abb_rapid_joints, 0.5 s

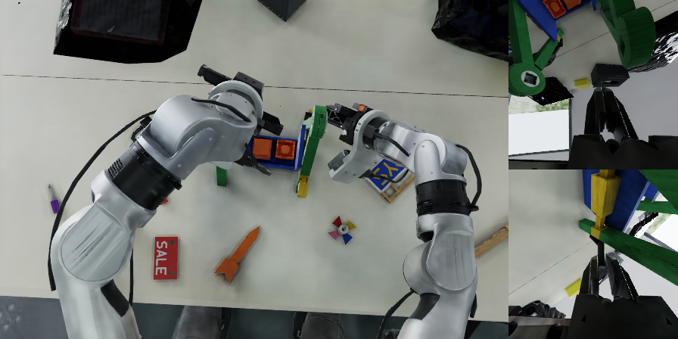R joints -85 -36 67 65 -62 -54 -6, 435 -77 89, 49 58 -66, -5 77 64, 11. L joints -122 39 -91 36 46 -59 -36, 409 52 223, 64 -9 -76, 31 94 15, 0. Camera 145 19 834, 24 2 -97, 10 -100 0
T_ROB_R: MoveAbsJ [-85.3,-36.4,66.8,65.0,-61.7,-53.6,-6.3], vmax, fine, tool0;
T_ROB_R: g_MoveTo 10.9;
T_ROB_L: MoveAbsJ [-122.4,38.9,-91.2,36.1,45.5,-58.7,-36.2], vmax, fine, tool0;
T_ROB_L: g_MoveTo 0.0;

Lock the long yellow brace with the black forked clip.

T_ROB_R: MoveAbsJ [-85.4,-37.6,65.6,62.5,-60.6,-52.4,-4.9], vmax, fine, tool0;
T_ROB_R: g_MoveTo 0.0;
